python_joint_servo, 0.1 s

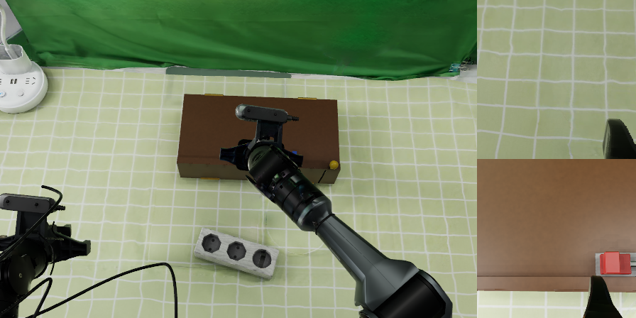R joints 42 117 -101 -22 50 53, 431 5 152, 53 12 -84, 3 -99 -12, 30. L joints 13 55 -40 -11 45 20, 246 332 172, 56 0 -83, 1 -100 1, 23. Camera 11 9 1027, 42 3 -91, 7 -100 0
right.servo_j([0.734, 2.038, -1.764, -0.378, 0.867, 0.924])
right.gripper.move(0.030)
left.servo_j([0.219, 0.967, -0.691, -0.187, 0.780, 0.343])
left.gripper.move(0.023)

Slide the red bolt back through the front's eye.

right.servo_j([0.733, 2.048, -1.762, -0.390, 0.867, 0.933])
